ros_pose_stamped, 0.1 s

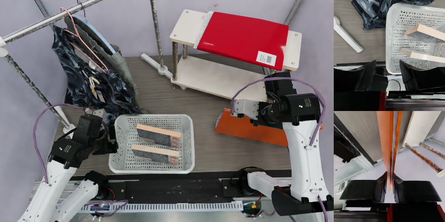R 169 -349 293, 37 -11 -92, 89 -24 38, 14. L 143 256 170, 55 -9 -83, -1 -99 11, 72. Camera -175 4 961, 51 2 -86, -2 -100 -3
right_pose: {position: {x: 0.1688, y: -0.3489, z: 0.2925}, orientation: {x: 0.779, y: 0.596, z: 0.113, w: 0.160}}
right_gripper: {position: 0.0140}
left_pose: {position: {x: 0.1426, y: 0.2560, z: 0.1696}, orientation: {x: 0.956, y: 0.012, z: 0.290, w: 0.052}}
left_gripper: {position: 0.0717}

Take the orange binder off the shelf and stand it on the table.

right_pose: {position: {x: 0.1700, y: -0.3490, z: 0.2766}, orientation: {x: 0.772, y: 0.611, z: 0.096, w: 0.145}}
right_gripper: {position: 0.0000}
left_pose: {position: {x: 0.1426, y: 0.2561, z: 0.1695}, orientation: {x: 0.956, y: 0.012, z: 0.289, w: 0.052}}
left_gripper: {position: 0.0721}
